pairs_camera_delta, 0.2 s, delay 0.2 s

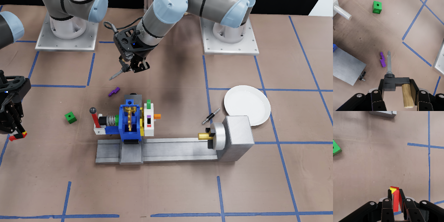R -438 65 700, 10 77 63, 3 63 -78, 16. L -139 -163 804, -50 30 81, -49 -87 2, 45. Camera 792, 5 -49 -87

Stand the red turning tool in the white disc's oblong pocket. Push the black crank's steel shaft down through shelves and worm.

R: position x=+14 y=-14 z=-14 rotation rx=-2.8 ry=+11.2 rz=+6.1 grip=-16 | L: position x=+3 y=+11 z=-32 rotation rx=+8.3 ry=-0.3 rz=-10.5 grip=-40
